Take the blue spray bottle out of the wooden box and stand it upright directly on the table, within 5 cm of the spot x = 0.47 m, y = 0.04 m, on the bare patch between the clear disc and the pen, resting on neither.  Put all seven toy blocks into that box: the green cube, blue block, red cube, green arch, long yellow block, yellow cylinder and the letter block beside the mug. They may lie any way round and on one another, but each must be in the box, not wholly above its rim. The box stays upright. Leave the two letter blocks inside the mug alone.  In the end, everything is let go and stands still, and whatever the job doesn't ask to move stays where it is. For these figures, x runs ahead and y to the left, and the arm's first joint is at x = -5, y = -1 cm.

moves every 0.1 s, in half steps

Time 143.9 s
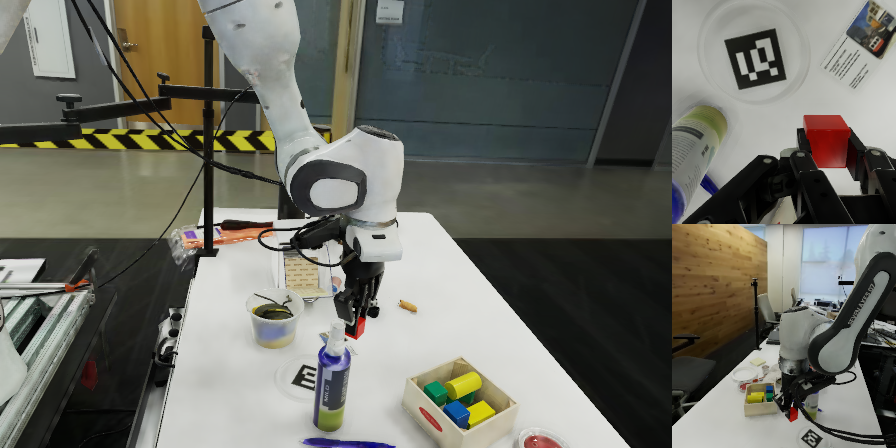C523 R519624421500600500553500585029e443474396

R504506502
R504506502
R504506502
R504506502
R504506502
R530504487500506500490
R557502476500512500490
R583498463500518500490
R596498458500522500490
R598500459502522501490
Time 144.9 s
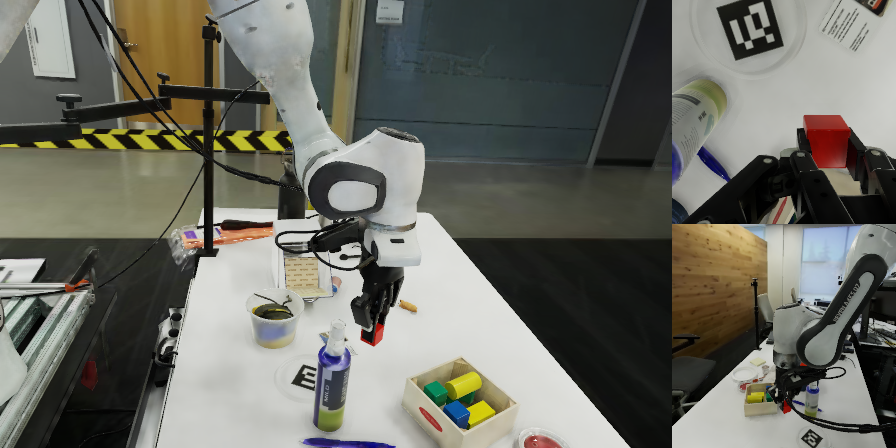C523 R527623416501600499558500581029e445476395

R598502464502522501490
R597504465504522502490
R595504471504522502490
R595504471504522502490
R597504470504524502490
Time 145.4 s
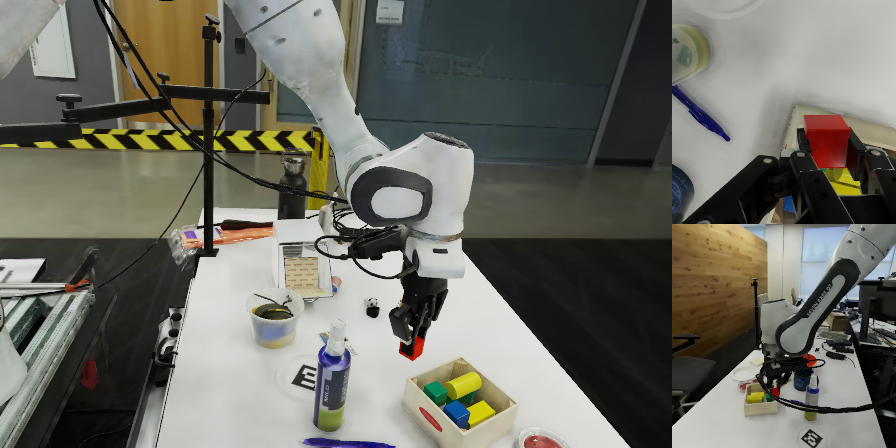C523 R542621407501600498568501573029e452482393

R596506473505522503490
R598506473505522503490
R600506473505522503490
R605506473506522501490
R603524477506522501490
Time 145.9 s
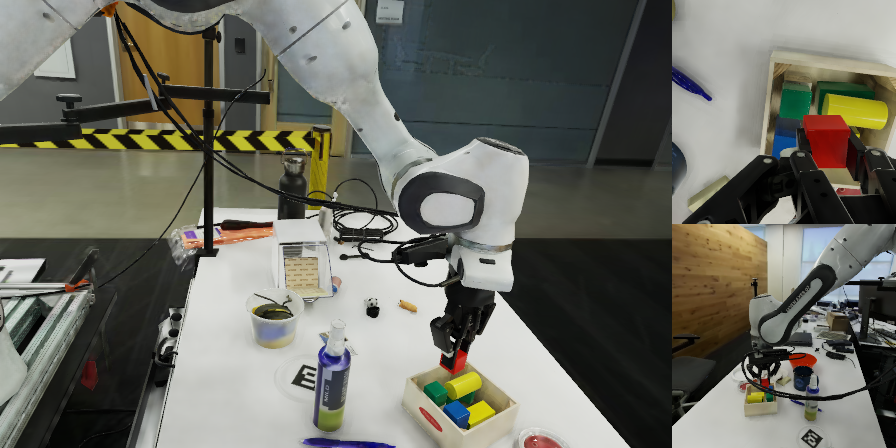C523 R560620398500600497578501562029e459491390

R600540478506520501490
R592552481506518501490
R566564491506514501490
R543568502506508501490
R524562511506504501490
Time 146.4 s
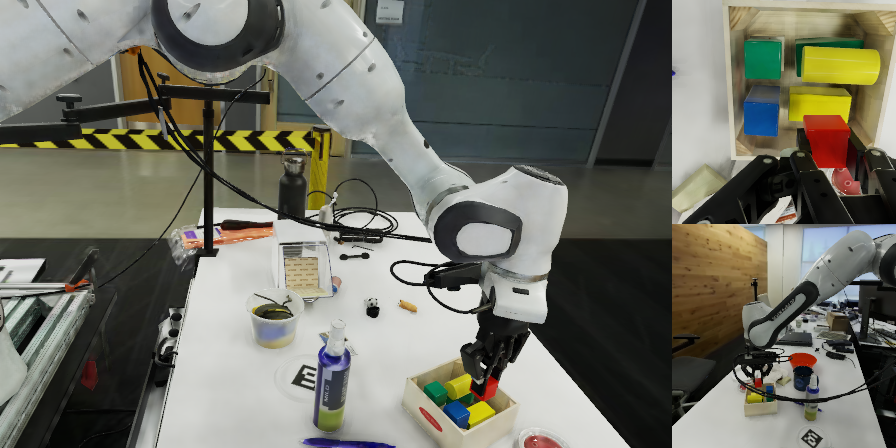C523 R570628393500600497584502555029e466504388

R517552516506504501490
R515540516507502499490
R515532516507502499490
R514526513510502498490
R514526513510502498490
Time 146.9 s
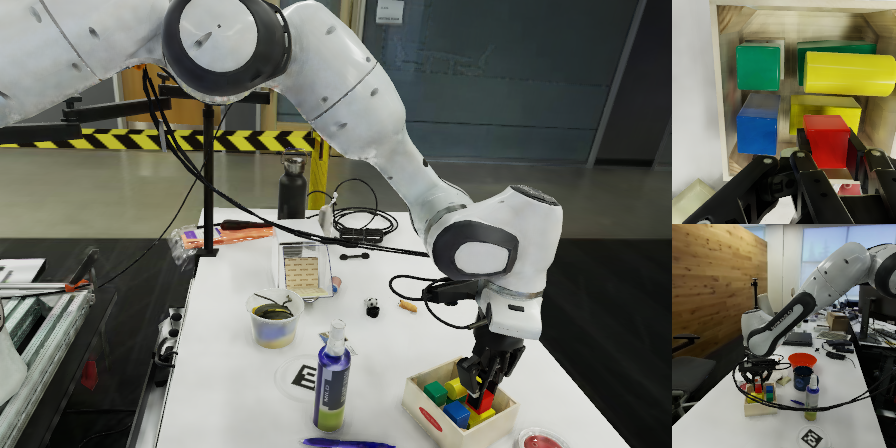C523 R570635393499600496584503555029e468509388

R514522513510502498490
R517518512508502497490
R517512512508502497490
R516510514508502497490
R517508512508502497490
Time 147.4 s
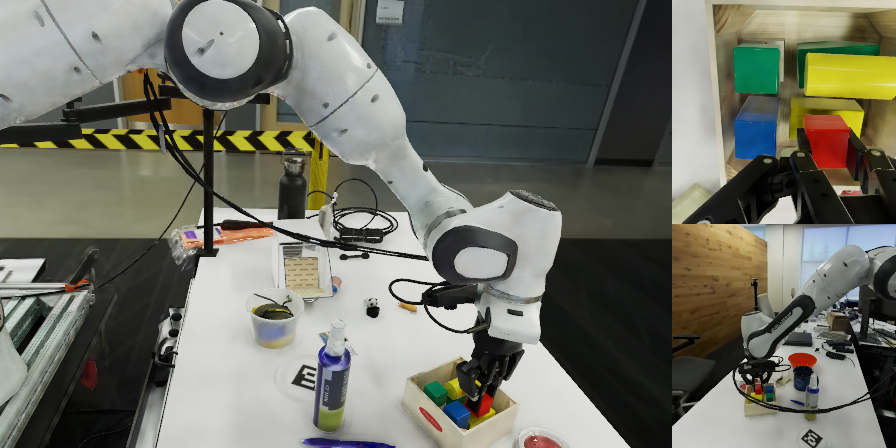C523 R570636393499600496584503555029e468511388

R515512511510502498490
R511518509508502497490
R508516506505500498514
R506512505505500498509
R506506507503498497509
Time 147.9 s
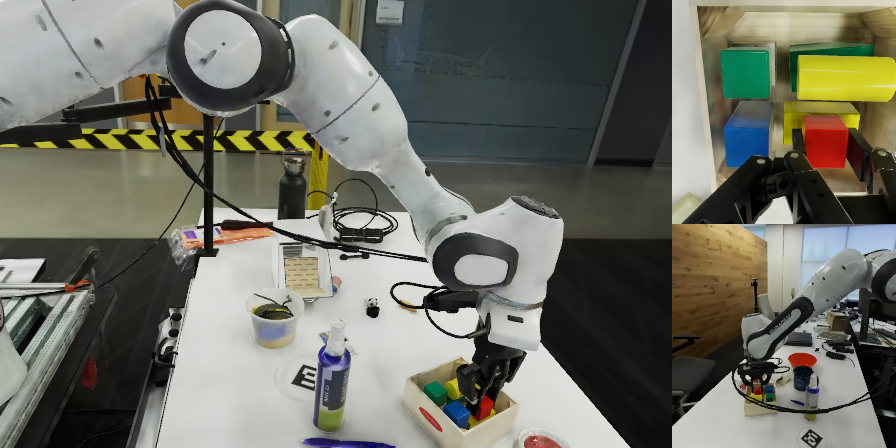C523 R571638394499600498585502553037e469512388

R506502505
R505502504
R505502504
R503502503
hold
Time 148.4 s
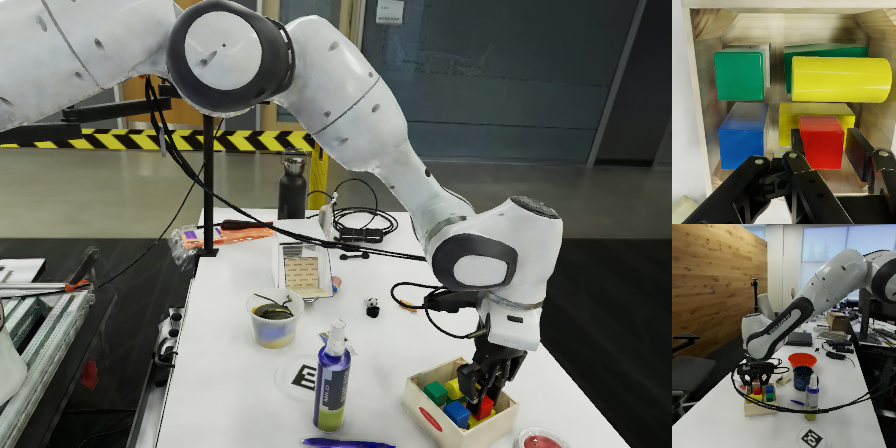C523 R572638395500600499585500553038e469513388

hold
hold
hold
hold
hold
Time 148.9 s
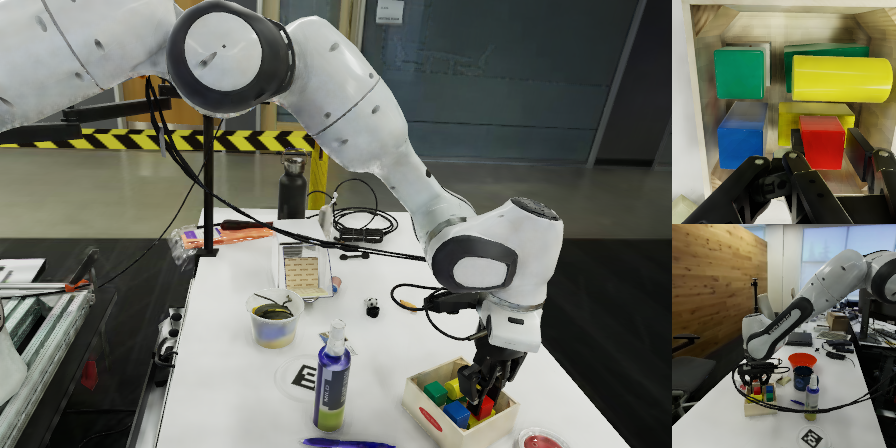C523 R572638395500600500584500554038e469512387

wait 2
R490486498
R479472497
R481438498
R481406498
R471378496501502503540
R455364493499500506540
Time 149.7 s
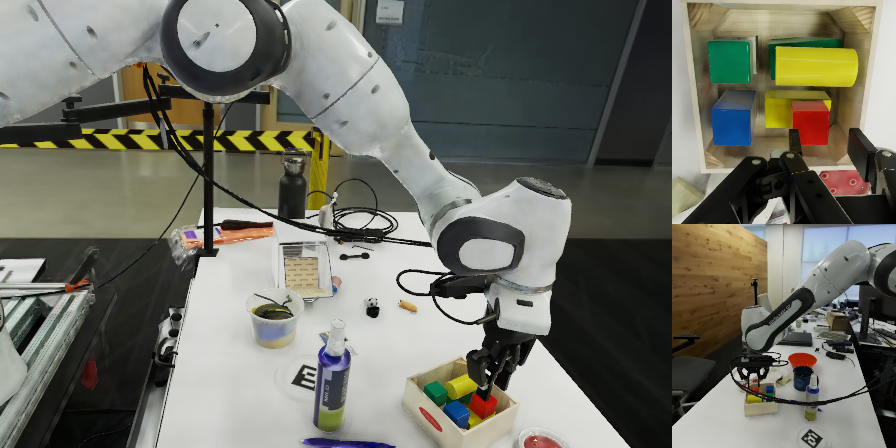C523 R575629395503600501584496554046e467507387

R437362489497500507540
R427364486496500509539
R430404485496500509529
R434440485494500508520
R444472483494500508511
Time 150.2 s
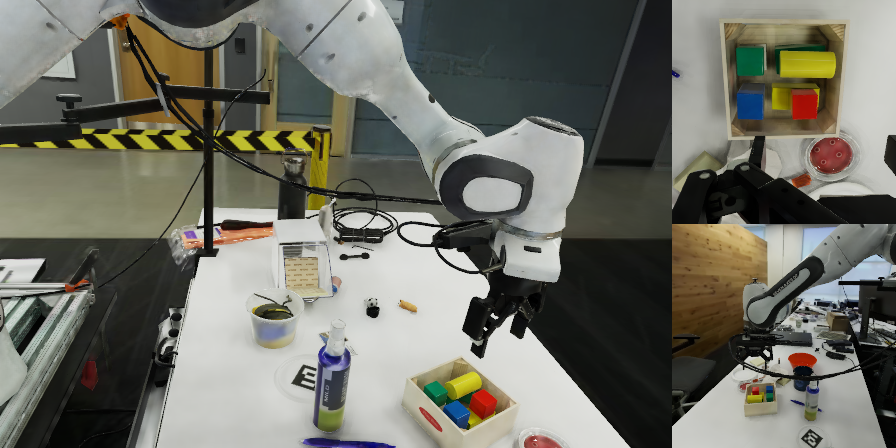C523 R571610396503600503585496553088e462493387

R451490482492500507500
R459494483492498507500
R464492483493498506500
R470488488494500504500
R476488491
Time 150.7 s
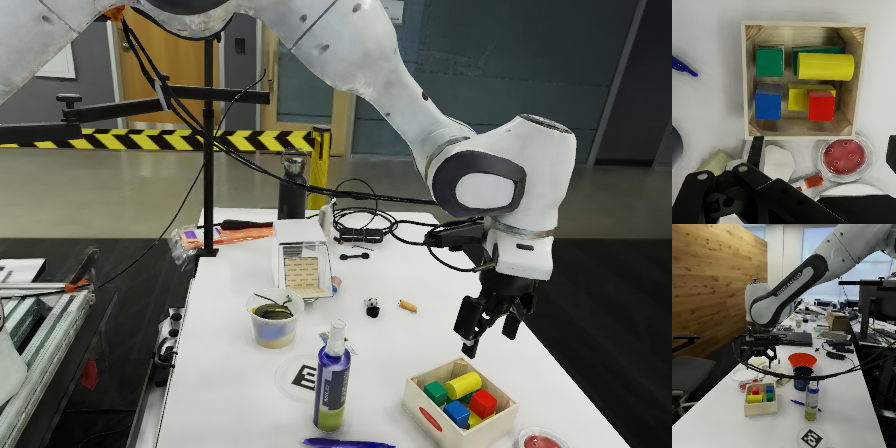C523 R567610394501600501584499554089e460490387

R483492494
R491498496
R498502499
R503506499
R506506501
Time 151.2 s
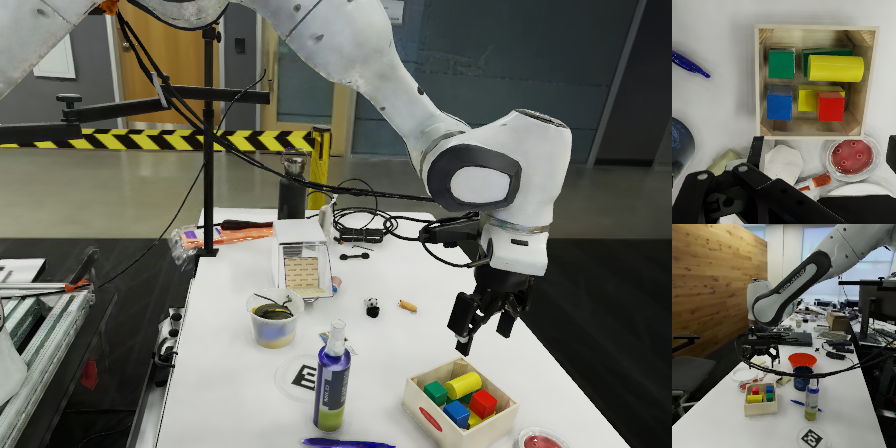C523 R565609394500600500584500554089e459488387

R505504503
R505504503
R505504503
R505504503
R506504501
R506504501
R506504501
R506504501
R506504501
R508502502
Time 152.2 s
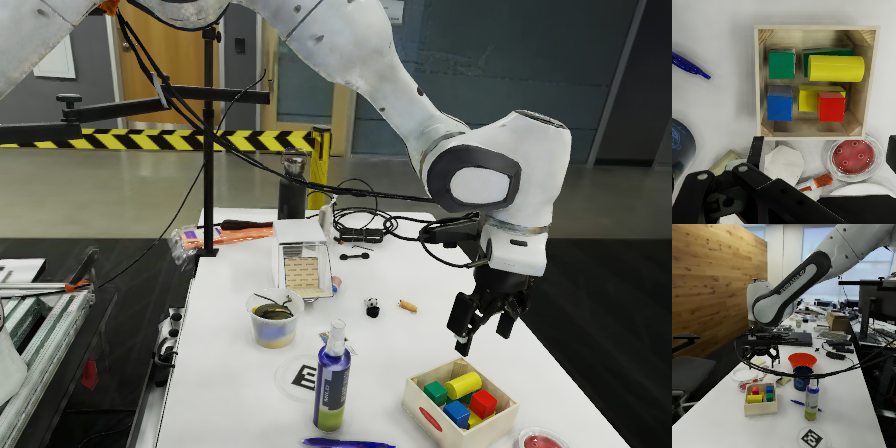C523 R565609394500600500585500553089e459488387

R508502502
R506500501
hold
hold
hold
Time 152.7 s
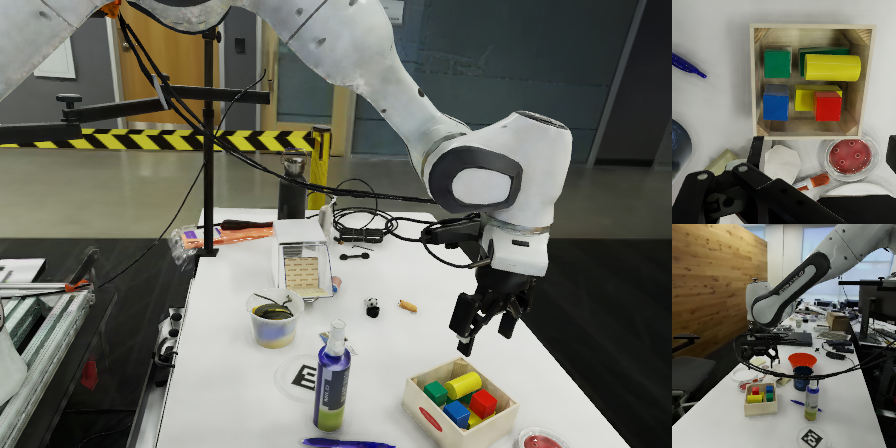C523 R566609394500600500584500554089e459489387

hold
hold
hold
hold
hold
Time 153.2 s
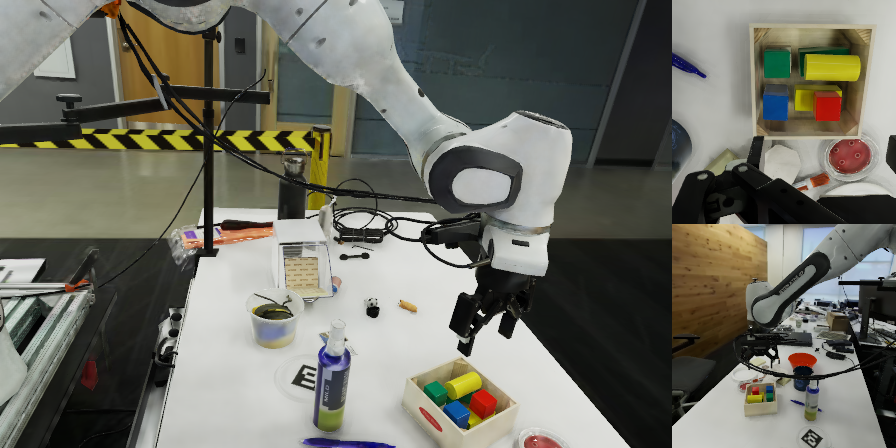C523 R566609394500600500584500554089e459489387

done
